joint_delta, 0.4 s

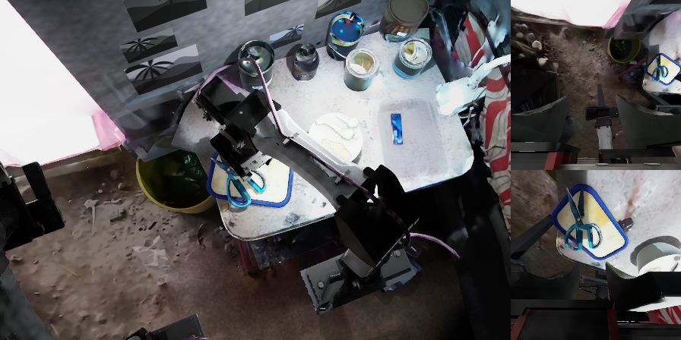R joints 24 100 79 -65 -3 5, 268 -99 102, 6 7 -100, 33 -94 -5, 47. L joints 11 85 111 -87 5 11, 273 276 311, 49 0 -87, -1 -100 -1, 87. Camera 48 -14 1051, 22 -9 -97, -37 -93 0

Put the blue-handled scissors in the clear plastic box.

R536530475549508517501
